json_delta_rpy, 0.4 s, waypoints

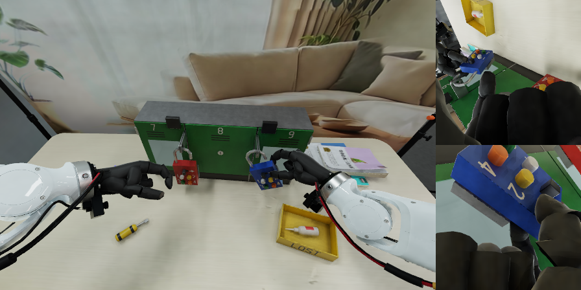R 512 -165 167, 14 95 -29, -99 16 6, 21, tips -4 -138 189, -4 -166 189, -20 -127 109, -5 -129 101, 11 -124 92. L 394 117 233, -28 -93 -25, 78 -6 -62, 45, tips -33 107 192, -32 161 188, -34 122 110, -15 126 105, -3 128 97. Camera 161 -12 613, 71 1 -70, 0 -100 -1

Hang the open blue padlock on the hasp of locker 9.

{"right": {"position": {"x": -1.2, "y": 12.8, "z": -17.9}, "rotation": {"roll": 16.0, "pitch": -0.5, "yaw": -2.3}, "grip": 0.00, "thumb": {"thumb_x": -0.2, "thumb_y": -0.2, "thumb_z": 0.0}, "index": {"index_x": 0.0, "index_y": -0.1, "index_z": 0.0}}, "left": {"position": {"x": 0.0, "y": -0.1, "z": 0.1}, "rotation": {"roll": -0.1, "pitch": 0.0, "yaw": -0.1}, "grip": 0.50, "thumb": {"thumb_x": 0.5, "thumb_y": 0.5, "thumb_z": -0.1}, "index": {"index_x": 0.4, "index_y": -0.4, "index_z": -0.2}, "ring": {"ring_x": 0.0, "ring_y": 0.0, "ring_z": -0.1}}}
